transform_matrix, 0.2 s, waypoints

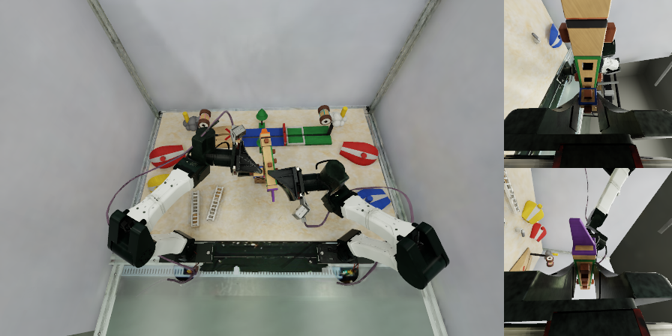R 190 -21 306, -13 99 7, -28 -10 96, 31. L 201 19 313, -5 -99 -12, -27 -10 96, 31. Camera -156 12 972, 49 4 -87, 1 -100 -4
right matrix: -0.952 -0.277 -0.128 0.190 -0.105 -0.099 0.990 -0.021 -0.287 0.956 0.065 0.306; gripper: 0.031
left matrix: 0.961 -0.273 -0.045 0.201 -0.076 -0.102 -0.992 0.019 0.266 0.957 -0.119 0.313; gripper: 0.031

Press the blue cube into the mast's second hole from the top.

right matrix: -0.952 -0.277 -0.129 0.189 -0.105 -0.099 0.989 -0.021 -0.287 0.956 0.066 0.306; gripper: 0.000
left matrix: 0.962 -0.268 -0.045 0.202 -0.075 -0.102 -0.992 0.016 0.261 0.958 -0.118 0.313; gripper: 0.000
